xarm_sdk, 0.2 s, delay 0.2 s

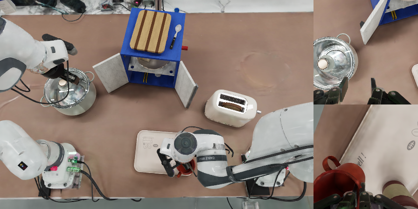R -17 -90 107, -4 -7 -100, 88 46 -6, 4. L 264 363 372, 16 -7 -98, -41 -91 0, 40. Camera -89 23 1036, 35 0 -94, -1 -100 0
right.set_servo_cartesian([-17.1, -90.2, 106.7, -176.3, 2.6, 117.9])
right.set_gripper_position(39)
left.set_servo_cartesian([264.3, 362.8, 372.4, -179.9, -10.1, -24.1])
left.set_gripper_position(406)

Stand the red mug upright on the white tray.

right.set_servo_cartesian([-18.4, -90.5, 80.8, -176.7, 3.2, 118.0])
right.set_gripper_position(3)
left.set_servo_cartesian([264.3, 362.9, 372.5, -179.9, -10.2, -24.1])
left.set_gripper_position(399)
